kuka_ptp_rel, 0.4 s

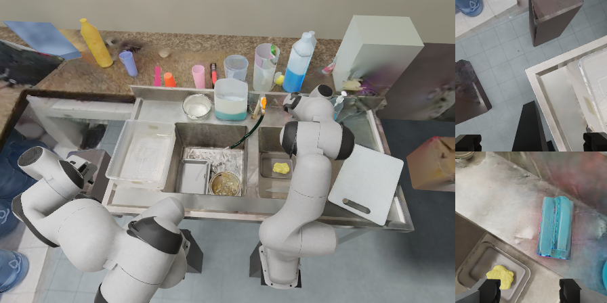R joints -3 36 -10 -104 24 149 -15, 677 -385 129, 23 7 -97, 51 -86 6, 46. L joints 43 -44 24 -159 18 116 30, 118 547 313, 0 0 -100, 93 -38 0, 78. Camera -178 -27 1195, 50 3 -87, 6 -100 0

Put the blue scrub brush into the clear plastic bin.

R: PTP_REL {A1 0.16, A2 4.59, A3 -0.81, A4 7.72, A5 -0.85, A6 -3.15, A7 4.15}
R: GRIP(47.8)
